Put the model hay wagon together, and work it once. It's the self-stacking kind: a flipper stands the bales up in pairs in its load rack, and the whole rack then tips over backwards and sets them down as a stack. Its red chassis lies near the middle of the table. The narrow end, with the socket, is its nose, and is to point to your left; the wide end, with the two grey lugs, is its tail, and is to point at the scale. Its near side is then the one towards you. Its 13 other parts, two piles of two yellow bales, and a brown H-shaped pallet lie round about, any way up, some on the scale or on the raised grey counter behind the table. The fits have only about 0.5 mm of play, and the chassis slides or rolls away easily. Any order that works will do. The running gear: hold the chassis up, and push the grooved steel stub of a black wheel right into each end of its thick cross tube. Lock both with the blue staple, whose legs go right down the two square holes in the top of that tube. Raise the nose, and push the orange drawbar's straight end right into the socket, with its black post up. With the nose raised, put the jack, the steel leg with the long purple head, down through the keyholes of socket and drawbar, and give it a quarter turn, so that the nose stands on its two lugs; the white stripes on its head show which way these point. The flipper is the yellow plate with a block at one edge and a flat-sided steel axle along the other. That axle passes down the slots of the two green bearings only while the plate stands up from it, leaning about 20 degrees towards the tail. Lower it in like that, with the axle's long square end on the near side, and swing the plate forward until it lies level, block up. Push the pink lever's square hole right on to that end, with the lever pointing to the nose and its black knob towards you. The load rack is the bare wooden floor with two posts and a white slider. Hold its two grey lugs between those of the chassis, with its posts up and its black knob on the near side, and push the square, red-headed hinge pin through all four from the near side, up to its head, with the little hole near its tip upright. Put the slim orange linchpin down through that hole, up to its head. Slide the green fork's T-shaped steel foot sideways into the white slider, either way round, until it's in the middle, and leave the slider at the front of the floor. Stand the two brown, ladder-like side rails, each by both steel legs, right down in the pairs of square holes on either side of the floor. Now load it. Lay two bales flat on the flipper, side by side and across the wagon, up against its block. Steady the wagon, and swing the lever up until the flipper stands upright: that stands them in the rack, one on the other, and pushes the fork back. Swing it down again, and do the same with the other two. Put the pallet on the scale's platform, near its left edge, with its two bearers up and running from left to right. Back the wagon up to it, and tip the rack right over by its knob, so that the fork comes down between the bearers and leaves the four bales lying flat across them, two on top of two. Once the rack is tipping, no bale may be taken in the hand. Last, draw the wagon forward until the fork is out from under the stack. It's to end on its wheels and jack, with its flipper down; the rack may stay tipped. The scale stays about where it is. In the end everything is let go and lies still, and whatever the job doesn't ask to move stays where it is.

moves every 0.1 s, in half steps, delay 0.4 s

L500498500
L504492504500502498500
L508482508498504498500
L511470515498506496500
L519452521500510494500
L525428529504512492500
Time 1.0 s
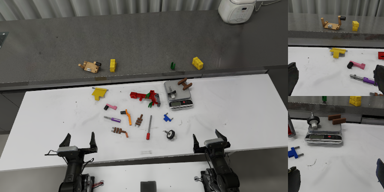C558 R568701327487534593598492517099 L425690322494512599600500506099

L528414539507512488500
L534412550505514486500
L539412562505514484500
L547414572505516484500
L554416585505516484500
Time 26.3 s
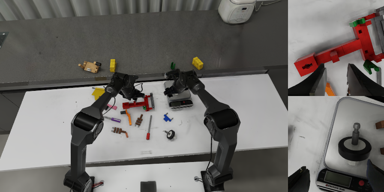C558 R538710390487596526590500544074 L481712379518598512593488465026

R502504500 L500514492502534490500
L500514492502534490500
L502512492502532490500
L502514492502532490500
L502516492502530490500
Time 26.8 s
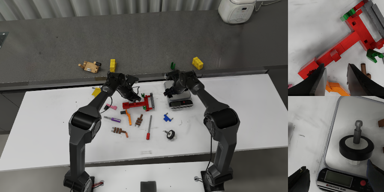C558 R538712390487596525590501544074 L479713379524597509581485443026

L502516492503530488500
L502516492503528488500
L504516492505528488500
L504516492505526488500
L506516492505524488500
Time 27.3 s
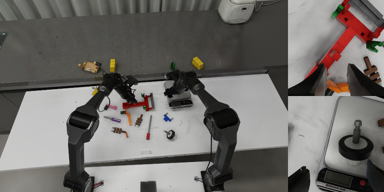C558 R538712390487596525590501544074 L478714379532595507563485424026

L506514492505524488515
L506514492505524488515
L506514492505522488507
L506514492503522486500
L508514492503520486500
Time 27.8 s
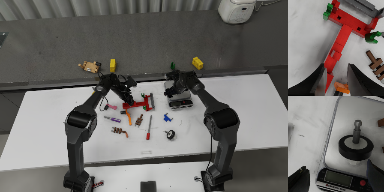C558 R538712390487596525590501544074 L478715379537593507548487413030

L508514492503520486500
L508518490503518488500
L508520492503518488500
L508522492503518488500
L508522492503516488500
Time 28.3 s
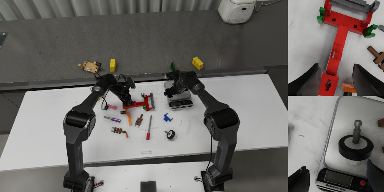C558 R538712390487596525590501544074 L477715380543590507532492406041

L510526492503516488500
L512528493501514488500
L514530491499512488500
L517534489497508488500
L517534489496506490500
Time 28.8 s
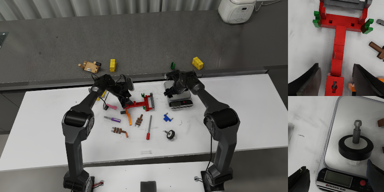C558 R538712390487596525590501544074 L477716381548587508517500401041

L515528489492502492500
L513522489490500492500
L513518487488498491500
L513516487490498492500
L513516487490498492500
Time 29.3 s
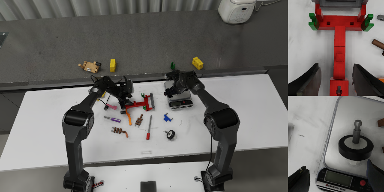C558 R538712390487596525590501544074 L477719382550586510510506401041

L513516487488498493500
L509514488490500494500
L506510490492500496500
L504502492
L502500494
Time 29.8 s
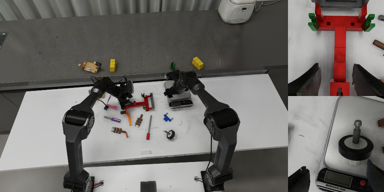C558 R538712390487596525590501544074 L478720382552585509510504401041

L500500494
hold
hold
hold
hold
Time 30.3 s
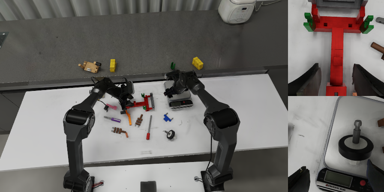C558 R538712390487596525590501544074 L479721381553584507511501401041

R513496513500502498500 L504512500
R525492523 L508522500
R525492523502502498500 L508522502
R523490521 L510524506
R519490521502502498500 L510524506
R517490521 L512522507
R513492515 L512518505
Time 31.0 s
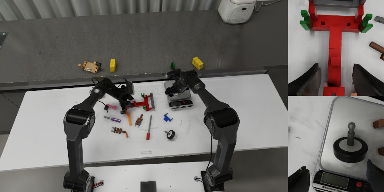C558 R541712392488596525591500542074 L479723380554584505511499401041

R508494508 L514514503
R504494504 L514514503
R502494502 L512514503
R500494500 L512516503
R500492500 L512518501
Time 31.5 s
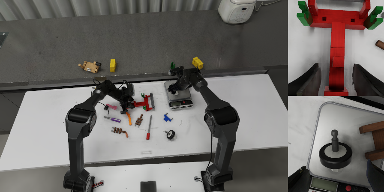C558 R544711396488596526591500541074 L480727381554584506512499401041

R500494500 L512514501
R500494500 L512510501
R500496502 L510504502
L508502502
L508500502
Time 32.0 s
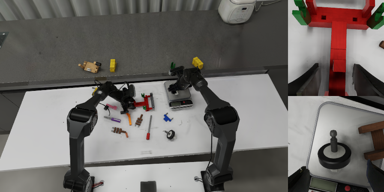C558 R544711396488596526591500541074 L481730381554584506512499401041

L508500502
L508500502
L506500502504502502460
L504500500504500502460
L502500500502500502475
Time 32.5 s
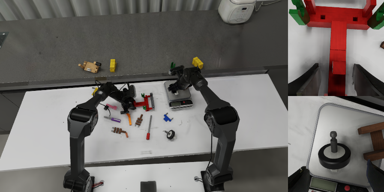C558 R544710396488596526591500542074 L481731381554584506512499401041

L500500500502500502480
L500500500502500502480
L500500500502500502480
hold
hold
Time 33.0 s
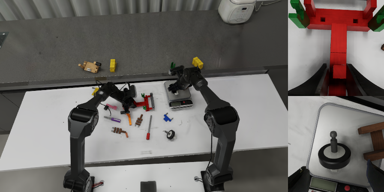C558 R544710396488596526591500542074 L482731381554584507512500401020

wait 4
R496514502
R494526504500498498500
R492530504
R492532506
R492528506
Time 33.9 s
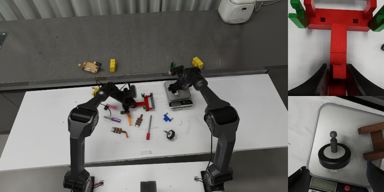C558 R544711396488596526591500542074 L482731381553584507511501401020

R494524506
R494520504
R496518504
R494520502
R496520504
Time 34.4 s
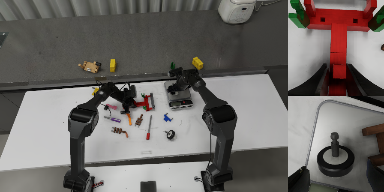C558 R543716397489596525591500542074 L482731381553584507511501401020

R496514502
R496508502
R496504500
R496504500
R496504500502498500460
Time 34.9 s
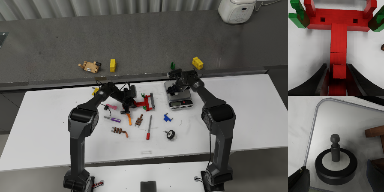C558 R543719397489596525591500542074 L482731381553584507511501401020

R496504500502498500460
R496502500502498500460
R498502500500498500460
R500502498500500500460
R500502498500500500460
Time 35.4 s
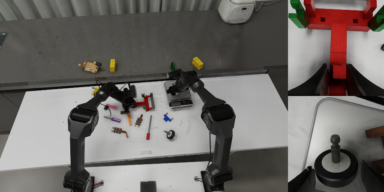C558 R543720397489596526591500542055 L482731381553584507511501401020

hold
hold
hold
hold
R500486502500498498490 L498486502
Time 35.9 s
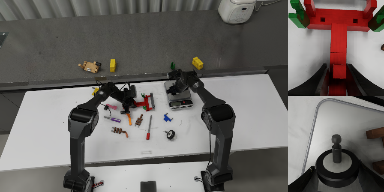C558 R543720398489596526591499542051 L482731381553584507511501401020

R502470506502498496490 L494472502
R505458516510498494490 L488458497
R509446526518500493490 L482444493504504500490
R514436539526502491490 L473438487510504502490
R518424549534504492490 L467432484514504501490
R519414559542504492490 L463432484520502499490
R519408565548504492490 L461436488522502499490
R517406567553502491490 L458446492520500499490
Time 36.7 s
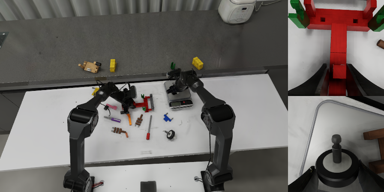C558 R544717399493595529589493544051 L480730378549587505508501400020

R513404567555498491490 L462454496518498497490
R503404562554494493490 L474460505514496497490
R495400560554490493490 L483464515510494494490
R485400557552484492490 L493464522508492492490
R479400553552480494490 L493466524506490492490
